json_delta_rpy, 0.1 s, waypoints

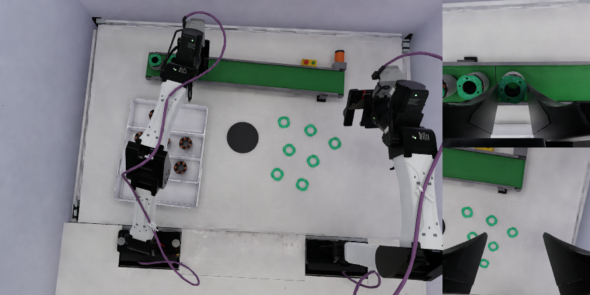R 418 -308 209, 63 4 -78, 9 -100 2, 93. L 591 184 97, 67 -4 -74, -5 -100 0, 43. Camera 159 77 1064, 15 1 -99, 5 -100 0

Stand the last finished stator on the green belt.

{"right": {"position": {"x": 0.1, "y": 0.1, "z": 0.2}}, "left": {"position": {"x": -3.0, "y": 6.0, "z": -15.0}, "rotation": {"roll": 0.6, "pitch": 2.5, "yaw": 0.4}, "grip": 0.00}}
